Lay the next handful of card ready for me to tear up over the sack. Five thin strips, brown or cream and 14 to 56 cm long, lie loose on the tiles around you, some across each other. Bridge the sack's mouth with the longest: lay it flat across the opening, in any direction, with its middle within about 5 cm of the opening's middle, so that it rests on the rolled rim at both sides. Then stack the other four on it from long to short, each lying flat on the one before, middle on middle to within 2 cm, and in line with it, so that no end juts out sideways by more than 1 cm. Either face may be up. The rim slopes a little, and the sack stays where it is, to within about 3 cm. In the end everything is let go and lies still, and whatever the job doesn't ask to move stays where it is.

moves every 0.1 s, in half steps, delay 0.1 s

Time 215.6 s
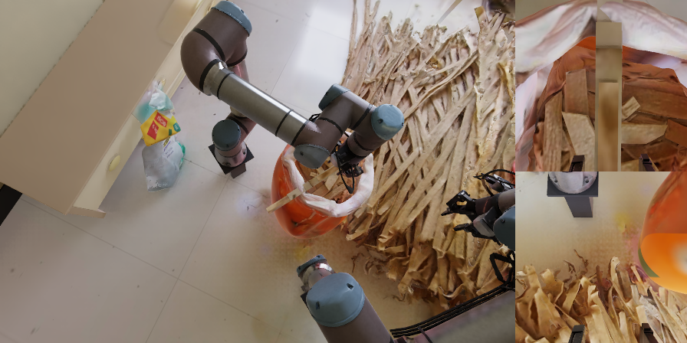C575 R641698265490599491446502584046 L566719313489599492446501584045

L539388593
L544386602
L544388602
L540392597
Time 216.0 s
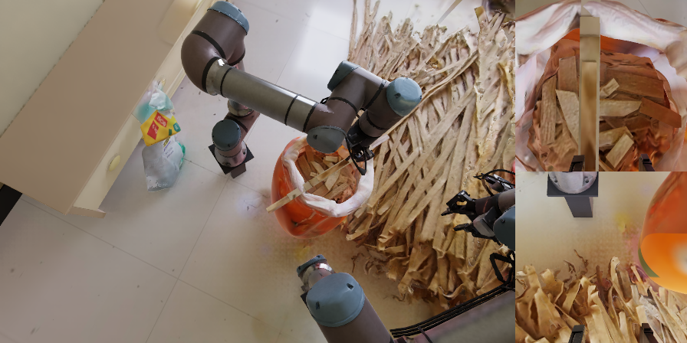C575 R641698265490599491446502584046 L570706323489599491446501584045

L531420573
L519446548
L511470529
L505486515
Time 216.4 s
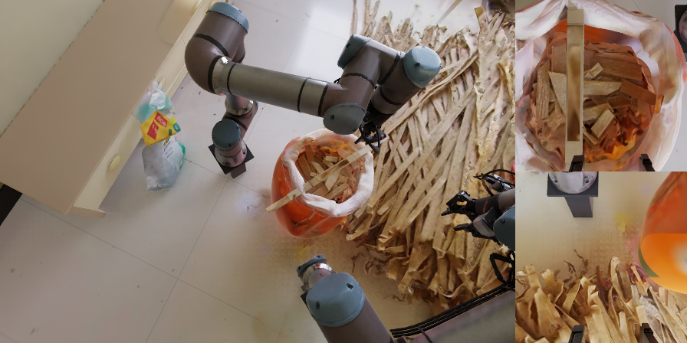C575 R641698265490599491446502584046 L574696332489599491446501584045

L503494507
L503498505
hold
hold
